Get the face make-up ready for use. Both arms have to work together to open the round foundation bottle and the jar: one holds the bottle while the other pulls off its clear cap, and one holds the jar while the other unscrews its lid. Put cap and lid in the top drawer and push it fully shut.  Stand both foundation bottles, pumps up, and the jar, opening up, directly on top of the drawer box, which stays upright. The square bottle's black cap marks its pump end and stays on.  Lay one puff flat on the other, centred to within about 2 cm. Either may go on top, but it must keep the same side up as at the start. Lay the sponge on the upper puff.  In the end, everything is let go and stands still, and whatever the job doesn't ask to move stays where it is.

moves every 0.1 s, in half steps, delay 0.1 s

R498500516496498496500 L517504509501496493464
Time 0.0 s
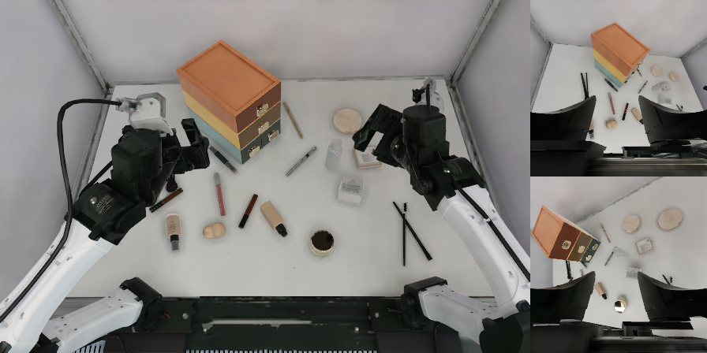C560 R557678374487554583590542487086 L455661364514531594598479493081

R498498533492496491500 L532508519502492487464
R495502569483492483500 L562506546510478465474
R492492598483488477500 L586494570522466442500
R493504627479482470500 L600506582526456421500
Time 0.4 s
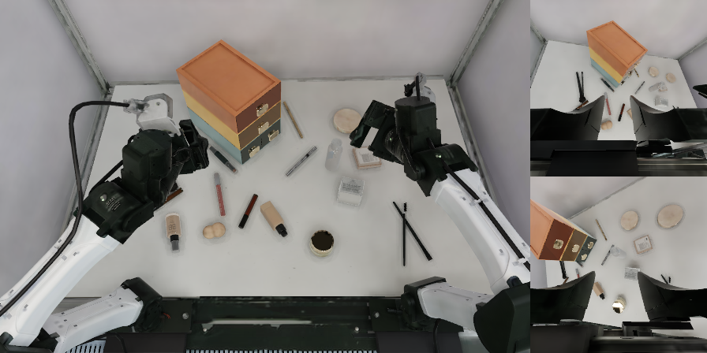C560 R556681382490562578592535484086 L463664368513529595596471496050

R496524639473478467500 L602510582528450408500
R500552637471476467500 L587514574531450400500
R506574629468474467500 L571502570535448393500
R510592610468472470500 L560502567535452390500
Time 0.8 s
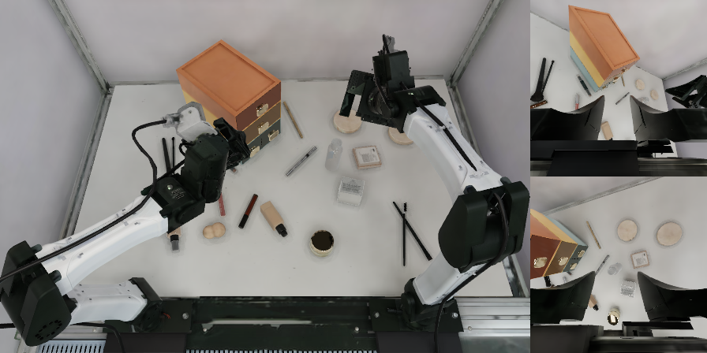C560 R555692408494576564598516489086 L481678380501520598577438512050

R513600602468472473500 L557504564536456391500
R516610585469472477500 L560494564539462389500
R516618574471474478500 L564486566544466387500
R512606552479476484500 L562494566542470394500
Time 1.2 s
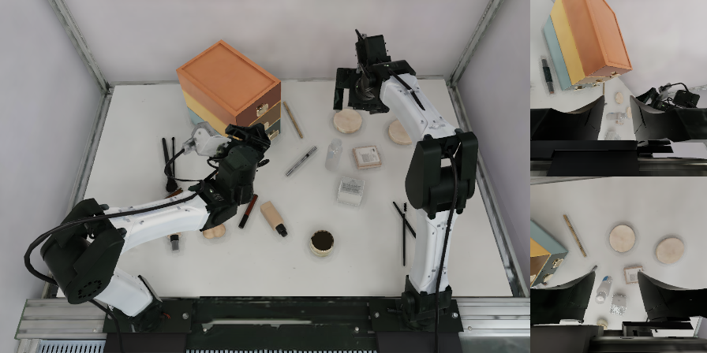C560 R557712424497586550600504499086 L492688389491510599543411513050

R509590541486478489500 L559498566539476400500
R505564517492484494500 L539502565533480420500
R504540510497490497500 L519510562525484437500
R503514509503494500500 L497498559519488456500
